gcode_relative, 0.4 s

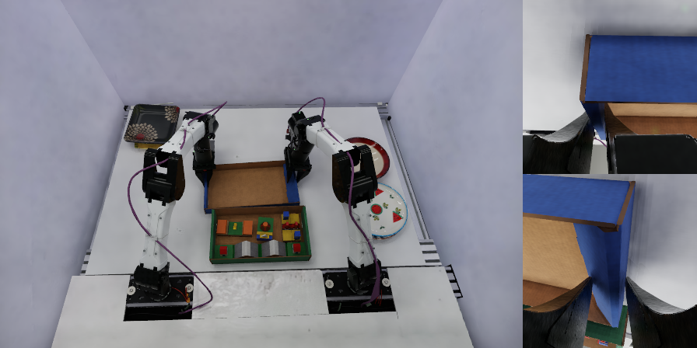R 370 -131 32, -7 23 -97, 3 -97 -23, 32. L 363 187 28, -25 2 -97, 4 -100 -3, 8. Camera -158 4 953, 51 -2 -86, -3 -100 1

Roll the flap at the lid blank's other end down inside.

T1 G91 G1 X1.9 Y0.7 Z-3.2 A-6.0 B5.3 C1.8 S31.0
T2 G91 G1 X-0.6 Y0.4 Z0.0 A-0.2 B0.0 C0.0 S0.0
